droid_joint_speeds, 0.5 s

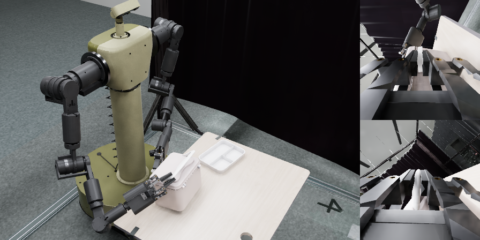R joints -80 74 115 -41 118 105 -70, 492 -309 193, 46 81 35, 70 -9 -71, 12. L joints -82 -107 151 -65 17 -14 89, 346 -218 107, 42 -91 0, 0 -1 -100, 7. Camera 1208 -1302 1319, -46 69 -56, 83 56 0

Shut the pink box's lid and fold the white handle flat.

[0.03, -0.01, -0.02, 0.08, -0.01, 0.02, -0.05, 0.93, -0.01, 0.02, 0.01, -0.02, -0.01, 0.03, -0.02, 0.99]
